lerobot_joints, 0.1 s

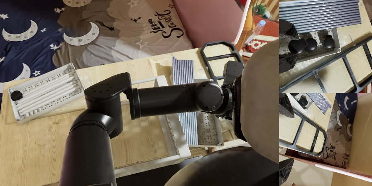R joints 4 -7 -47 -129 33 48 94, 367 -444 192, 73 32 -60, 37 -93 -4, 92. L joints -60 4 -94 -97 120 18 80, 316 -176 76, 36 -19 -91, -45 -89 0, 29. Camera 82 159 767, 44 -10 -89, -21 -98 0
{"right_j1.pos": 4.4, "right_j2.pos": -7.2, "right_j3.pos": -46.8, "right_j4.pos": -128.5, "right_j5.pos": 32.6, "right_j6.pos": 48.1, "right_j7.pos": 94.0, "right_grip.pos": 100, "left_j1.pos": -60.5, "left_j2.pos": 3.9, "left_j3.pos": -93.6, "left_j4.pos": -97.3, "left_j5.pos": 120.3, "left_j6.pos": 18.4, "left_j7.pos": 80.1, "left_grip.pos": 31}

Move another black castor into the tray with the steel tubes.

{"right_j1.pos": 4.4, "right_j2.pos": -7.2, "right_j3.pos": -46.8, "right_j4.pos": -128.5, "right_j5.pos": 32.6, "right_j6.pos": 48.1, "right_j7.pos": 94.0, "right_grip.pos": 100, "left_j1.pos": -60.6, "left_j2.pos": 3.0, "left_j3.pos": -96.2, "left_j4.pos": -96.5, "left_j5.pos": 119.5, "left_j6.pos": 17.2, "left_j7.pos": 79.1, "left_grip.pos": 0}
